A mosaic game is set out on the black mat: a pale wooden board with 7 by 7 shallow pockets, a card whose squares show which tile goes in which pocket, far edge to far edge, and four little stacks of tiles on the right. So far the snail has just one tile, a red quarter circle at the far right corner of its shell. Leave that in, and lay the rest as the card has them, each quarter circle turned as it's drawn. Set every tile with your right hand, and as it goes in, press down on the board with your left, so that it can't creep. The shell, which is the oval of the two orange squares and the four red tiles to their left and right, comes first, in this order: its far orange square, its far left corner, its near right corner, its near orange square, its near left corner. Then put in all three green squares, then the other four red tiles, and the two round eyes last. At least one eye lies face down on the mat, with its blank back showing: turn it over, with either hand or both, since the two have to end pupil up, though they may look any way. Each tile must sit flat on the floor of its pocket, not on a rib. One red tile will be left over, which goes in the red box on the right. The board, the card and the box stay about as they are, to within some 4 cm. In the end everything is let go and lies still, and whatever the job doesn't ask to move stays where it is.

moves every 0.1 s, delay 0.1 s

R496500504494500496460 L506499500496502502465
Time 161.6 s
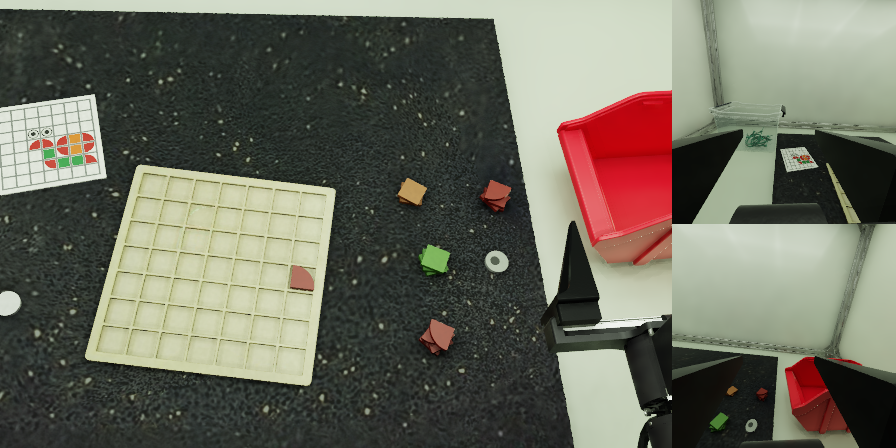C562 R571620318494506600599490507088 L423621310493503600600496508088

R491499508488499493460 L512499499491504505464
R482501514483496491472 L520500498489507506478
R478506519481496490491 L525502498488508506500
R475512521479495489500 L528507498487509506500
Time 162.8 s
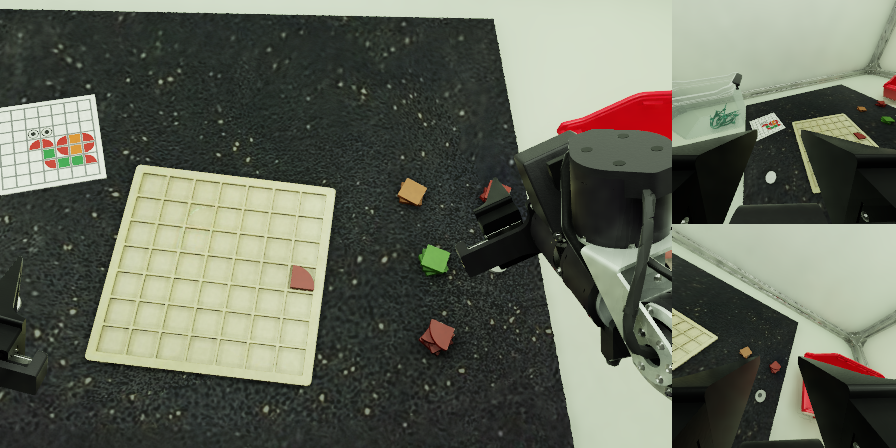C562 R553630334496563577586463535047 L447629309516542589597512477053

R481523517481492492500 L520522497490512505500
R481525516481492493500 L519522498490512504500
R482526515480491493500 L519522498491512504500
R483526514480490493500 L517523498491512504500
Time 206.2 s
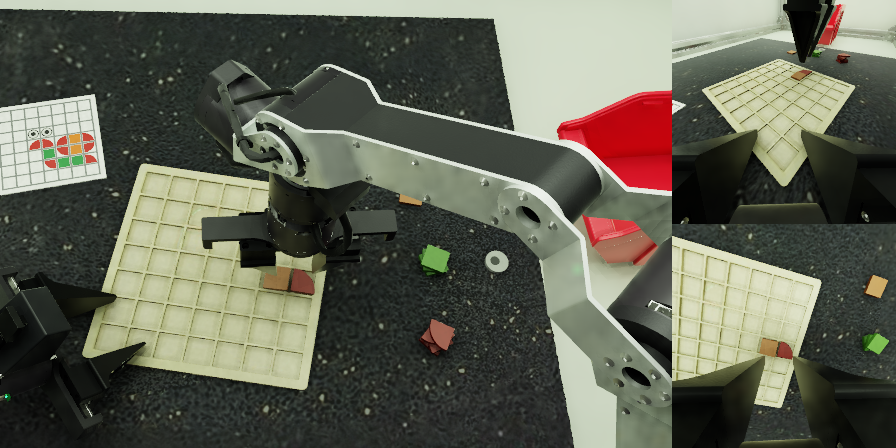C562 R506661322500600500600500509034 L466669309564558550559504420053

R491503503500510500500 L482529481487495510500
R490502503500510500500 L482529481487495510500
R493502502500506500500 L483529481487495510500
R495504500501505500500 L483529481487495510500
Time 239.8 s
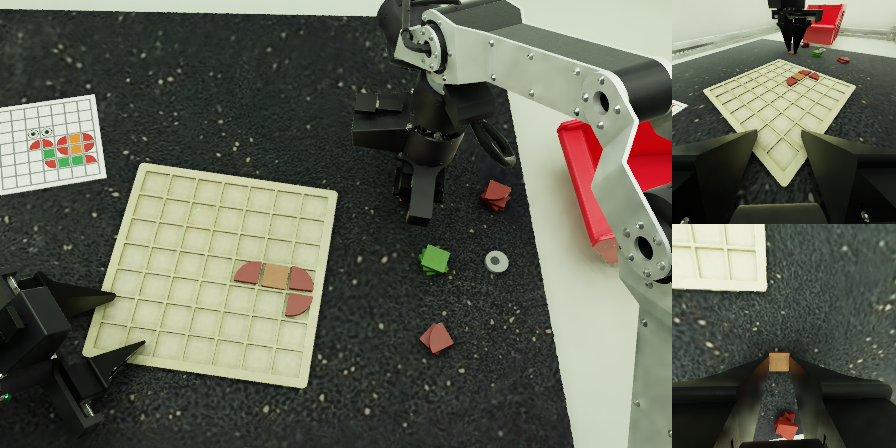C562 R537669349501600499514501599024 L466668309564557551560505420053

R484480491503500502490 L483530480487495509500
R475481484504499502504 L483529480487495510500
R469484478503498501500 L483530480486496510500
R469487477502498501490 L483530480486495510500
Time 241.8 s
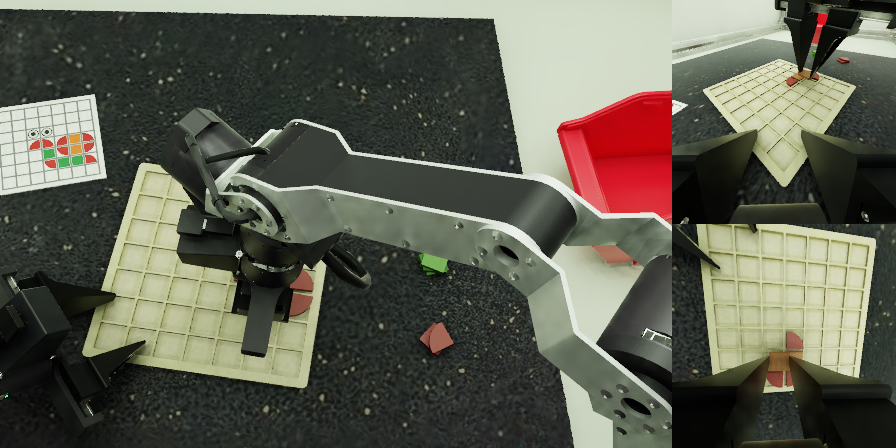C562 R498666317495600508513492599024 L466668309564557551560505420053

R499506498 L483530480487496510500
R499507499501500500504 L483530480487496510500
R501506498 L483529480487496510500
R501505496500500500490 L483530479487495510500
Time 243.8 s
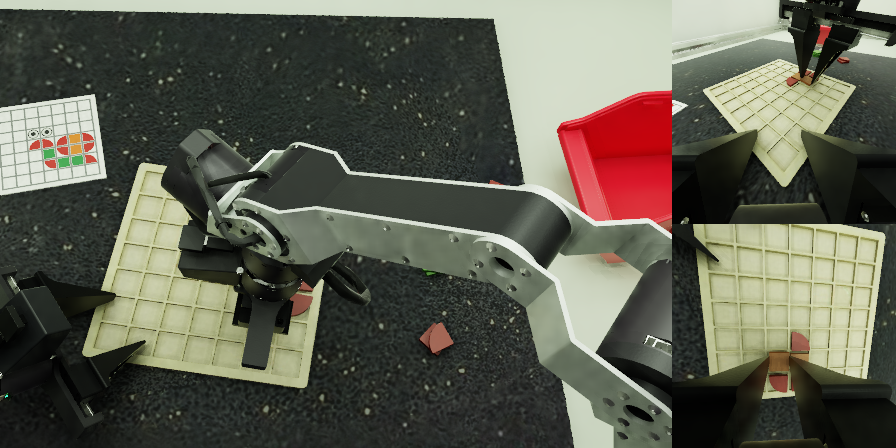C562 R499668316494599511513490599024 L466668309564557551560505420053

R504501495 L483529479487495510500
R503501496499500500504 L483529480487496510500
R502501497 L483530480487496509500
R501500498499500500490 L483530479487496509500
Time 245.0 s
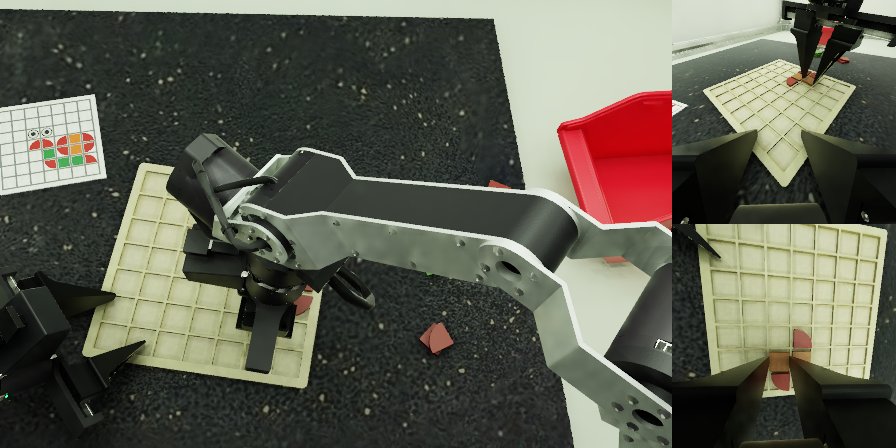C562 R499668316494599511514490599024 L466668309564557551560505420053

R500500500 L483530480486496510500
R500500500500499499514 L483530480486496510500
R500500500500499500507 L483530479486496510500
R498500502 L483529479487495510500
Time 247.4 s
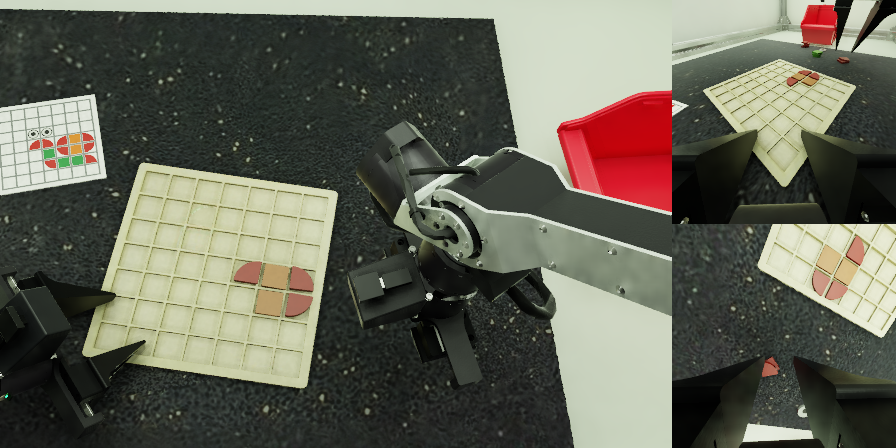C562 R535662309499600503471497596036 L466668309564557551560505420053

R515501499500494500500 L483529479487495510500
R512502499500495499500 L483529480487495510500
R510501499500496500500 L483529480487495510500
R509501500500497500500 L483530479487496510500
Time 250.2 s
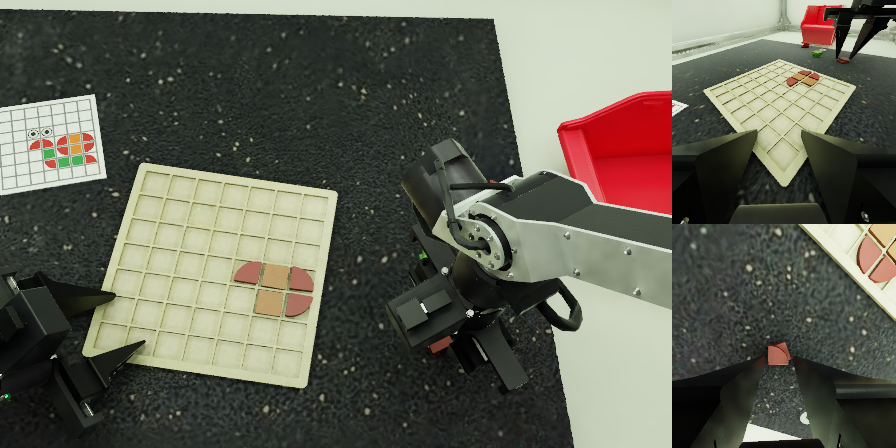C562 R543669308500600501455499589036 L466668310564557551560505420053

L483530479486495510500
L483529479487495510500
L483529480487495510500
R500500500500500500481 L483529479487496510500
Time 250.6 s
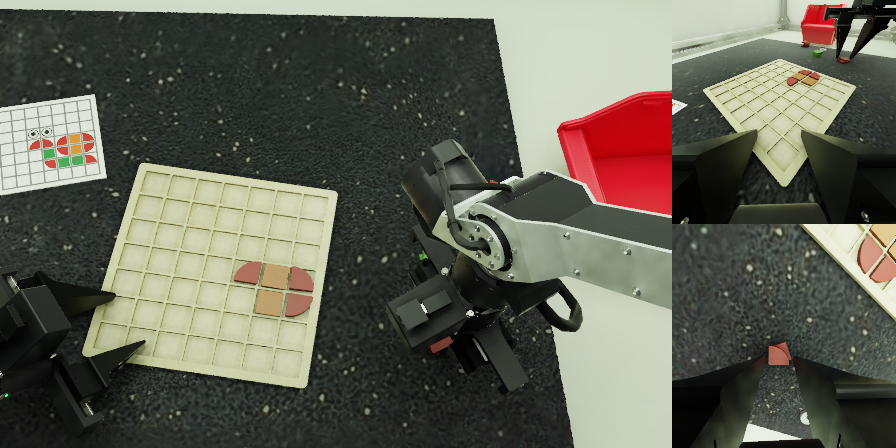C562 R543669308500600501455500589036 L466668310564558551560505420053

R500500500500500500481 L483529479487496510500
R500500500500500500489 L483530479487496510500
R500500500500500500494 L483530479487496509500
R500500500500500500494 L483529479487496509500
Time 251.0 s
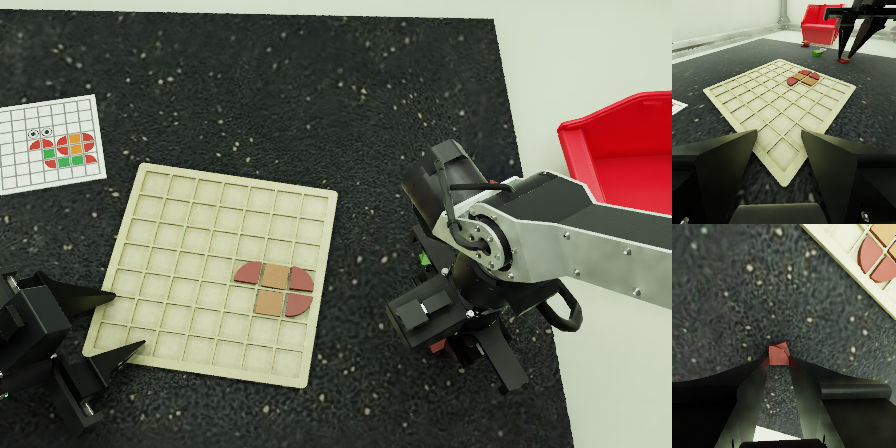C562 R543669308500600501455500589023 L466668310564557551560505420053

R500500500500500500494 L483529479487496510500
R500494500500500500504 L483529479487496510500
R500488500 L483530479487496510500
R491485503501494501500 L483530479487495510500
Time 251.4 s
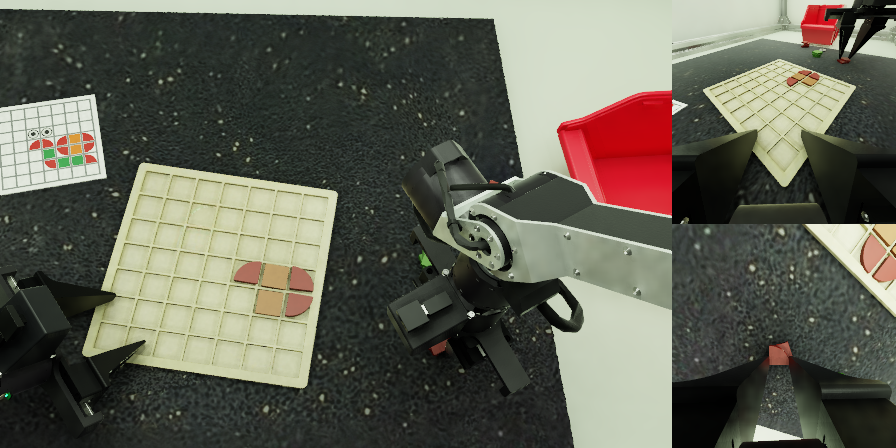C562 R544668307501600499455501589023 L466668310564557551560505420053

R482484508503487502500 L483529479487495510500
R470486510503484502500 L483529479487496510500
R464487510503484502500 L483530479487496510500
R469491509502486501500 L483530480487496510500
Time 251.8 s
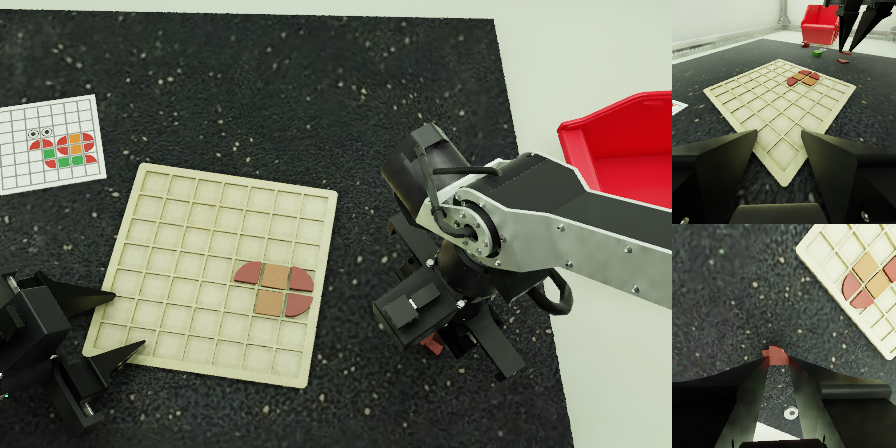C562 R537663309499600502442498582023 L466668310564557551560505420053

R469495507501486500500 L483529479487496510500
R465497508501485500500 L483530479487496510500
R469498507501487500500 L483530479487496510500
R468500508501487500500 L483530479487495510500
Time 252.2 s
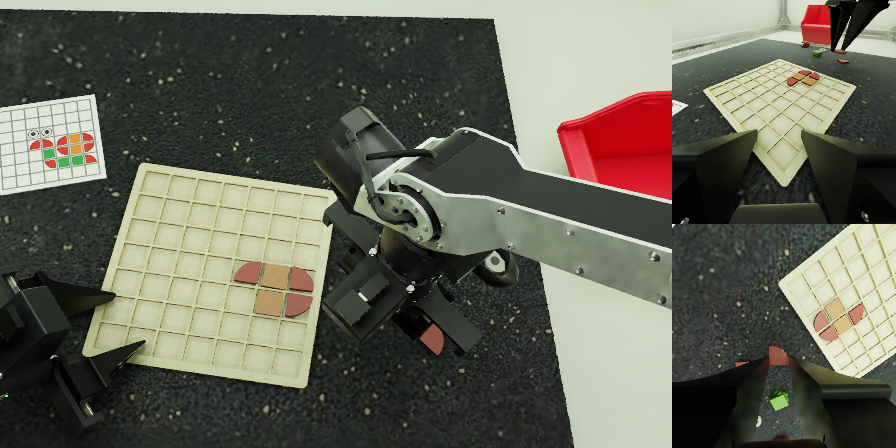C562 R525660312497600503428495570023 L466668310564557551560505420053

R465501508501485500500 L483529479487496510500
R469502507502487500500 L483529479487496509500
R468504507502487500500 L483530479487496509500
R465505508502485500500 L483530479487496509500
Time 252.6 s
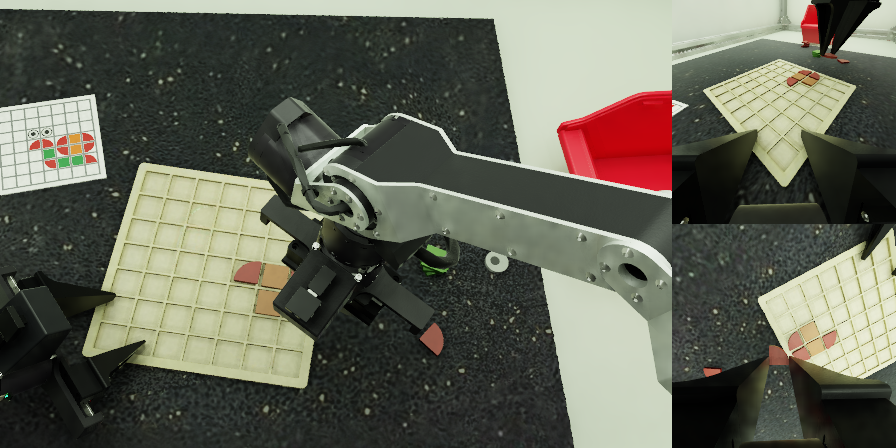C562 R513660314495600504418494556023 L466668310564557551560505420053

R469505507501487500500 L483529479487495510500
R471508507501488499500 L483529479487495510500
R473509506502488499500 L483530479487496510500
R474509506502488499500 L483530480486496510500
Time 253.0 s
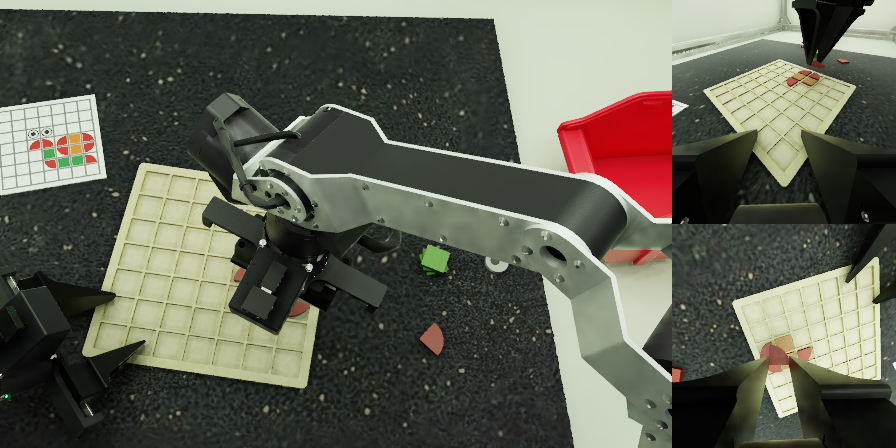C562 R502662317494600506409492541023 L466668310564557551560505420053

R482507504501492499500 L483530479486496510500
R486508504501492500500 L483530479487496510500
R488508503502489500500 L483529479487496510500
R488508502502490500500 L483529479487496510500
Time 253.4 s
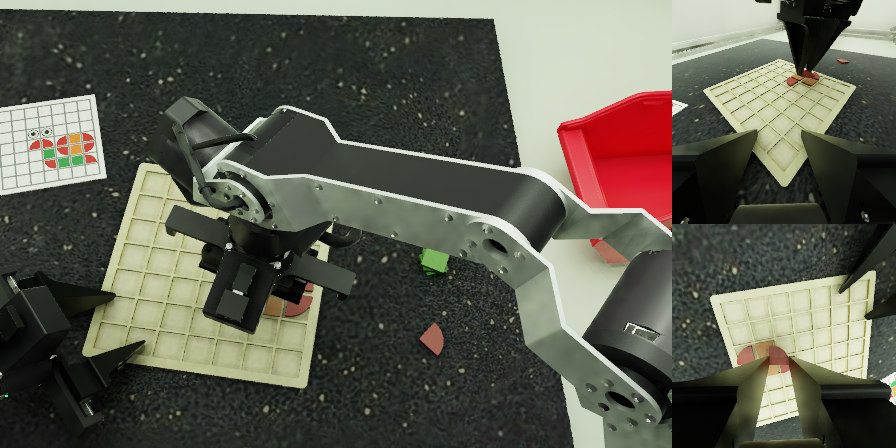C562 R496664318493600506405492529023 L466668310564557551560505420053

R489506502502492500500 L483530479487495510500
R493503502501495499500 L483530479487495510500
R496504501501494499500 L483529479487496510500
R498506501502492500500 L483529479486496509500
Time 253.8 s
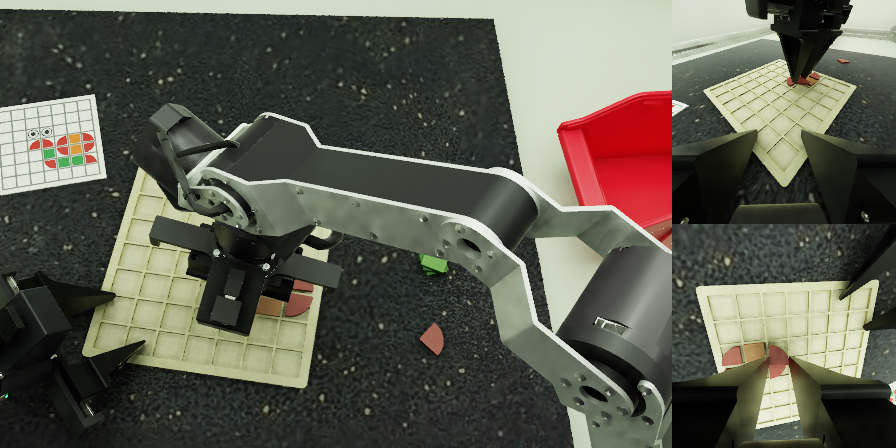C562 R493666318493599507402491520023 L466668310564557551560505420053

R499507500502492500500 L483530479486496509500
R501507498501496499500 L483530479487496510500
R502506497 L483530479487496510500
R501504497 L483529479487496510500
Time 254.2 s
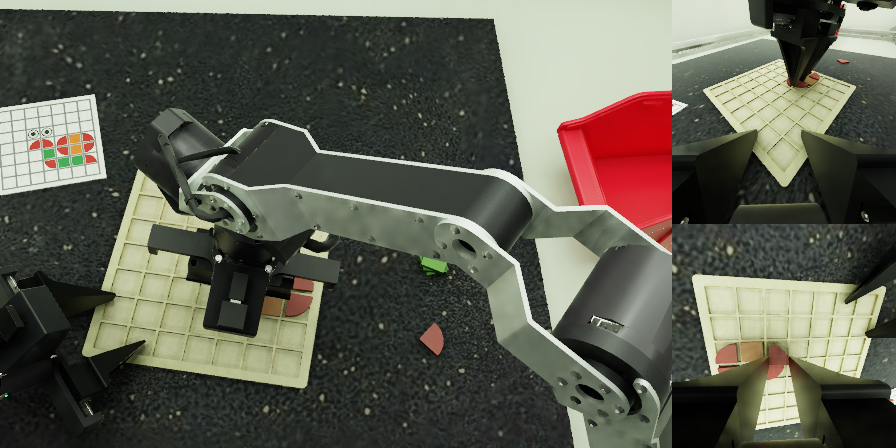C562 R492668319492599508401491513023 L466668310564557551560505420053

R500502498 L483529479487496510500
L483530479487495510500
L483530479487495510500
L483529480487496510500
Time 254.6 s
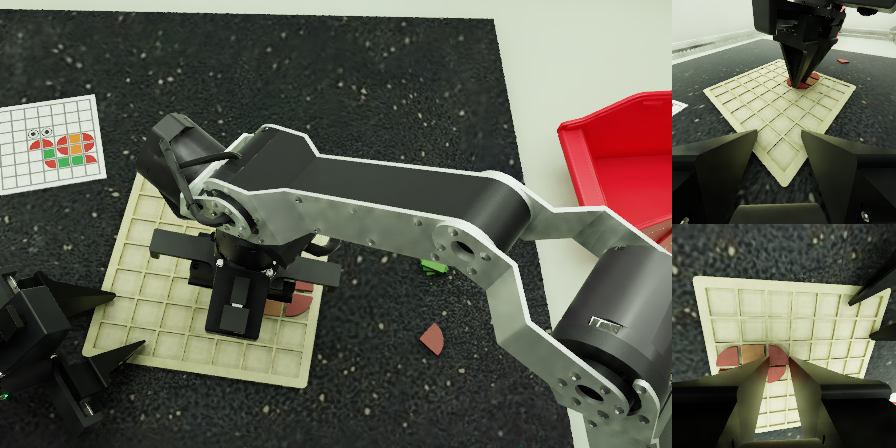C562 R493669318492599508401491513023 L466668310564557551560505420053

L483529479487496510500
L483530479487496509500
L483530479487496509500
L483530479487496510500
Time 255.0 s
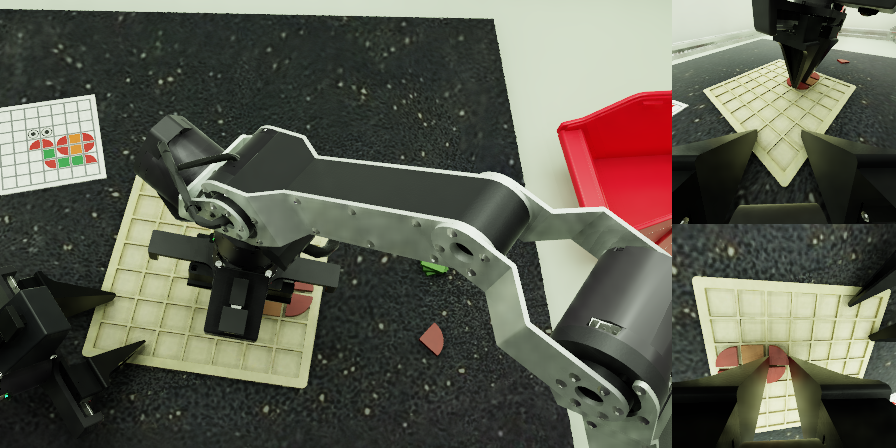C562 R493669318492599508401491512023 L466668310564557551560505420053

L483529479487495510500
L483530479487495510500
R502500499 L483529479487496510500
R503500498 L483530479486496510500
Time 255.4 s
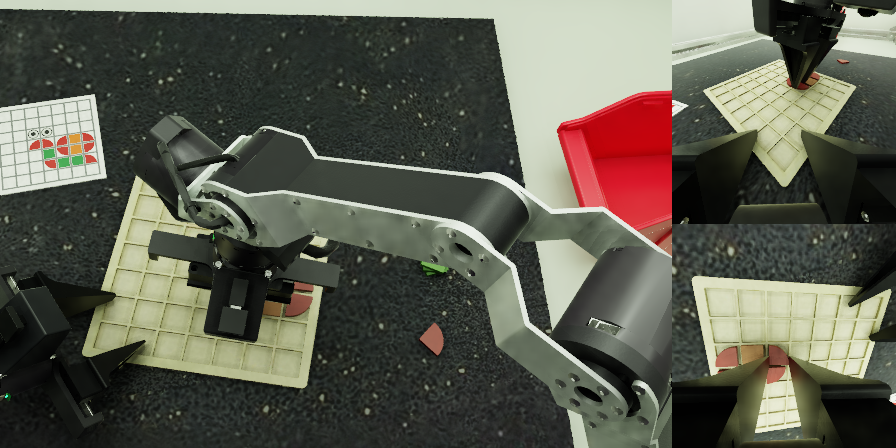C562 R493669318492599508401491512023 L466668310564557551560505420053

R503500498 L483530479486495510500
R503500498 L483530479487495510500
R502500499 L483530479487496510500
R501501499 L483529479487496510500
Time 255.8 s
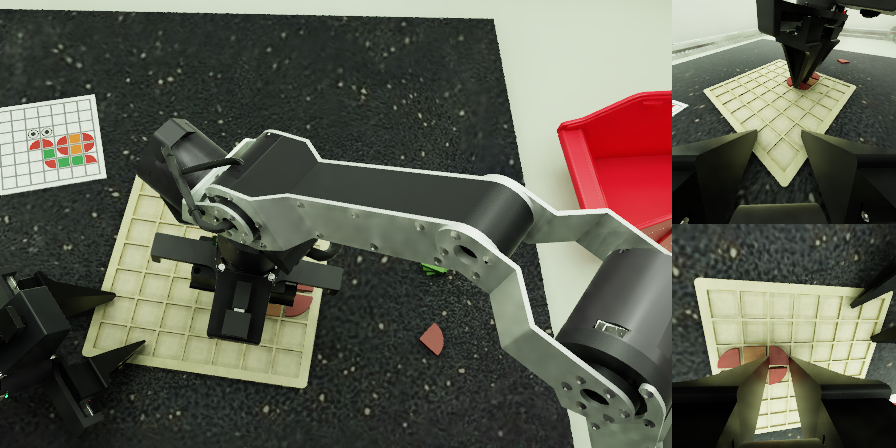C562 R493669318492599509401491512023 L466668310564557551560505420053

L483530479486496510500
L483530479486496510500
L483530479486496509500
L483530479487496509500
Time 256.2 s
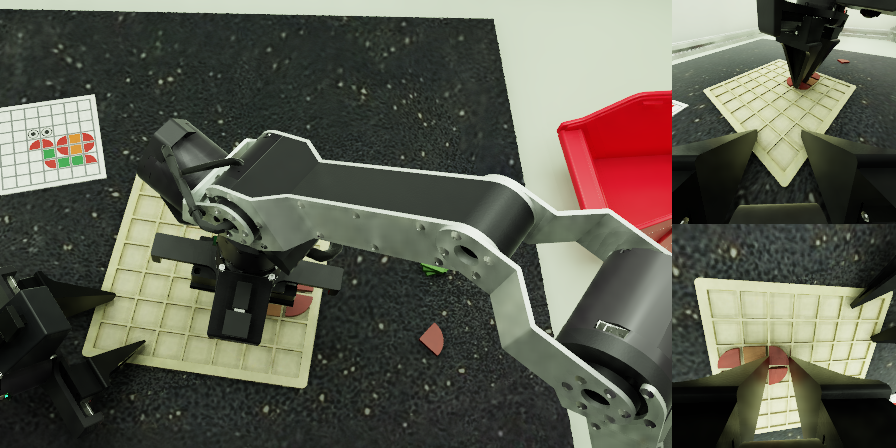C562 R493669318492599509401491512023 L466668310564557551560505420053

L483529479487496510500
L483529479487495510500
L483529479487495510500
L483530479487496510500
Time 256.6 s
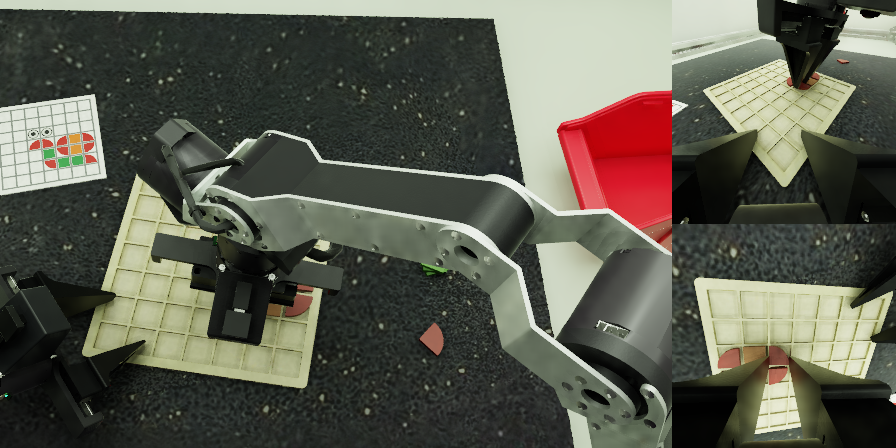C562 R493669318492599509401491512023 L466668310564557551560505420053

L483530479487496510500
R500500500500500500509 L483529479487496510500
L483529479487496510500
R500500500500500500514 L483530479487495510500
R500500500500500500507 L483530479487496510500
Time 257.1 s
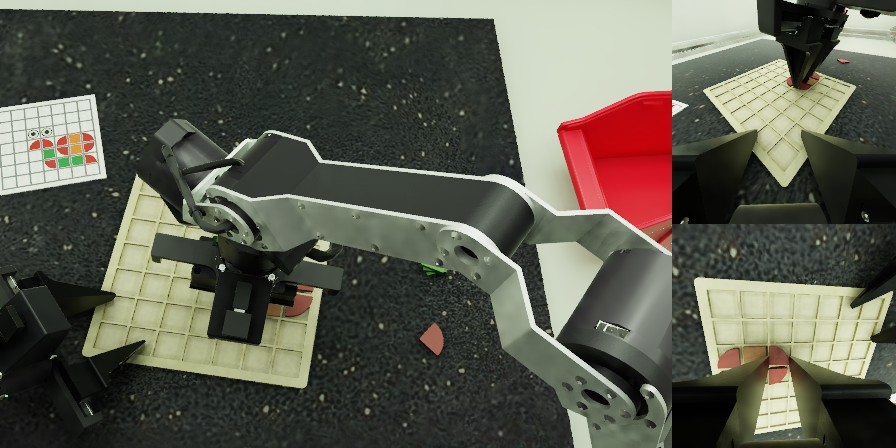C562 R493669318491599509401490512026 L466668310564557551560505420053

L483529479487496510500
L483530479486496509500
L483530479487496509500
L483530479487495510500
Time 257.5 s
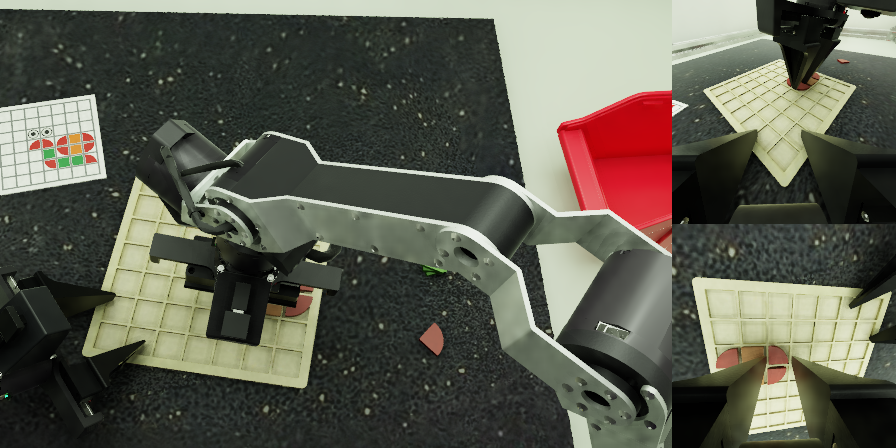C562 R493669318491599509401490512031 L466668310564557551560505420053

L483529479487495510500
R500494500 L483530479487496510500
R500488500 L483530479486496510500
R504487501499507501500 L483530479486496510500
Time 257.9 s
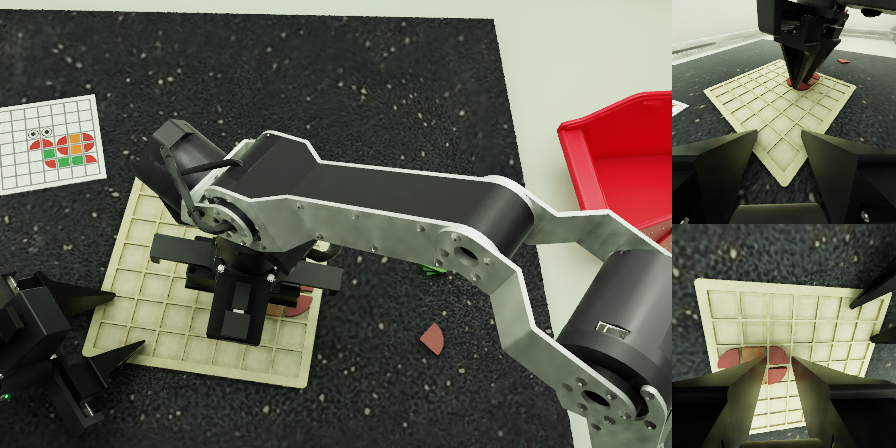C562 R493668317492599508401491512030 L466668310564557551560505420053

R507488504499514502500 L483530479486496510500
R511487508500518503500 L483530479487496510500
R516487508500520502500 L483530479487496510500
R519487508500520502500 L483529479487496510500
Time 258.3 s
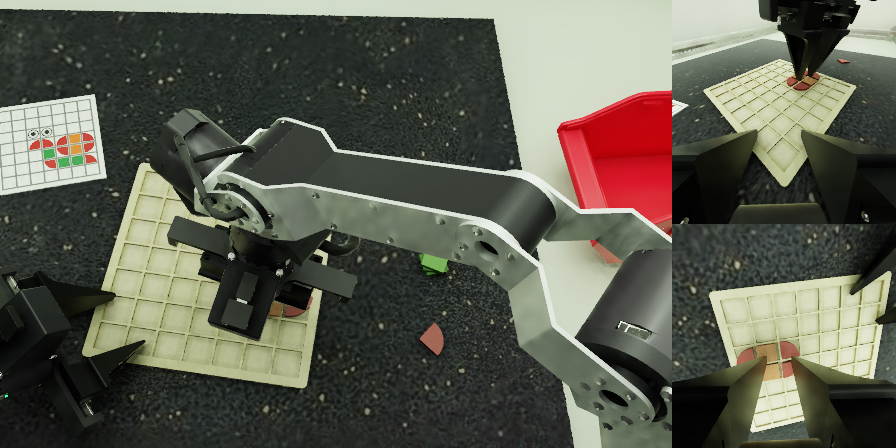C562 R498666318495600507405493531030 L466668310564557551560505420053

R520488509500520503500 L483530479487496510500
R520489509500520503500 L483530479487496510500
R521490508500521503500 L483529479487496509500
R520490508500521502500 L483530479487496509500
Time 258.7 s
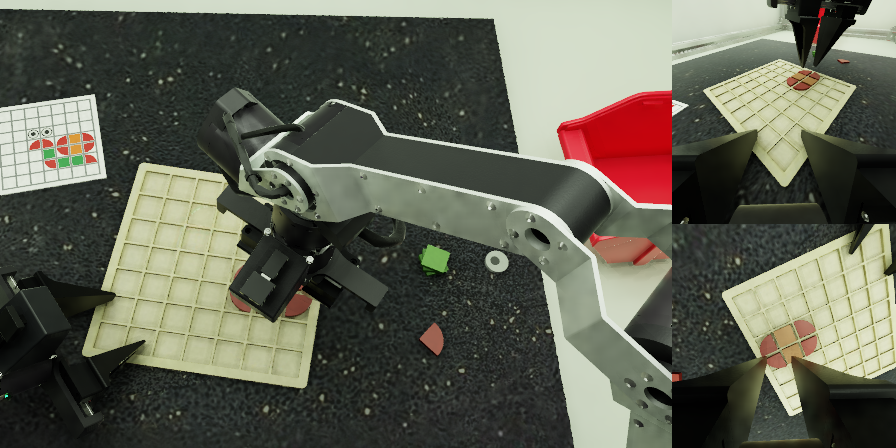C562 R506664320496600506418494557030 L466668310564557551560505420053

R520491508500520502500 L483530479487496510500
R520492509500520502505 L483529479487495510500
R521492509500521502505 L483529479487495510500
R521492509500521502500 L483530479487496510500
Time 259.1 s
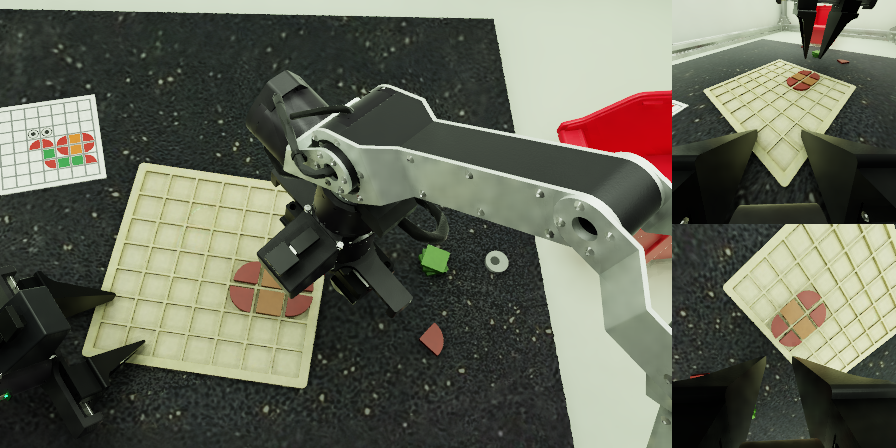C562 R515663322498600504437496578033 L466668310564557551560505420053

R521493508500521502500 L483530479486496510500
R521494508501520502500 L483530479486496510500
R521494508501520502500 L483530479486496510500
R521494509501521502500 L483529479487496510500
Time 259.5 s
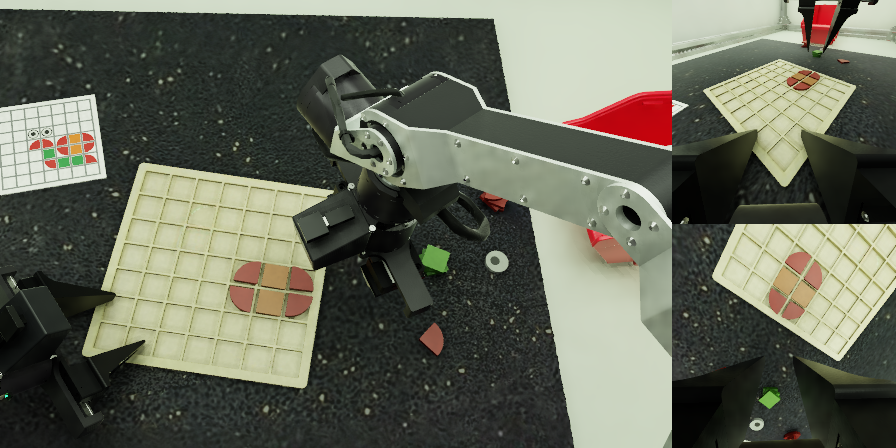C562 R524662324499600503462497593035 L466668310564557551560505420053

R521495509501521502500 L483530479487496509500
R521496509500521501500 L483530479487496509500
R521496508500520501500 L483529479487496510500
R512496507501512501500 L483529479487495510500
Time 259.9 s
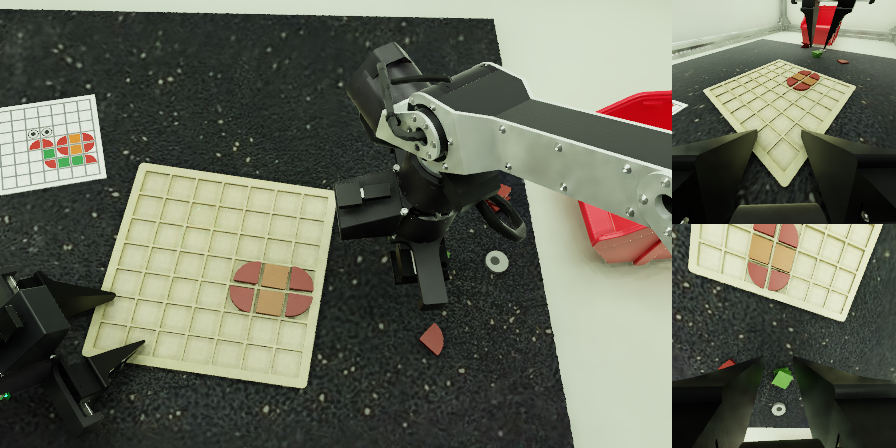C562 R533662326500600501490499600035 L466668310564557551560505420053

R511497506502511501500 L483530479487495510500
R511498507502513501500 L483530479487495510500
R512498507501513501500 L483529479487496510500
R507497507502507501500 L483530479486496510500
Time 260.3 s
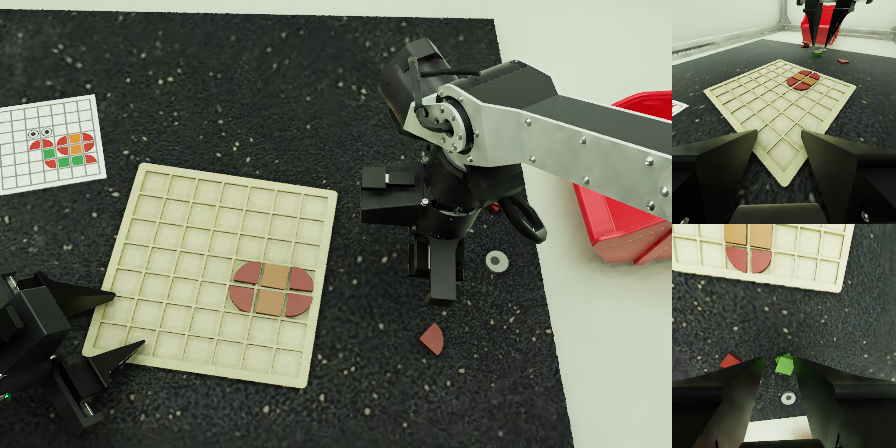C562 R538662327501600500508500600035 L466668310564557551560505420053

R505497506502509501500 L483530479486496510500
R505498505502513501500 L483530479487496510500
R506498506502513501500 L483530479487496510500
R503501506502511501500 L483529479487496510500
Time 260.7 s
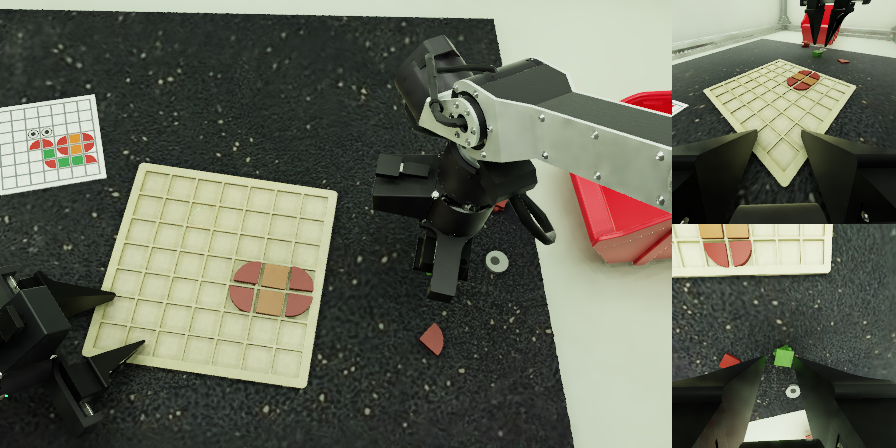C562 R541663327501600499522501598035 L466668310564557551560505420053

R500503506502510501500 L483530479487496509500
R499504505501508501500 L483530479487496509500
R499502504501504500500 L483530479487495510500
R498500504 L483529479487495510500
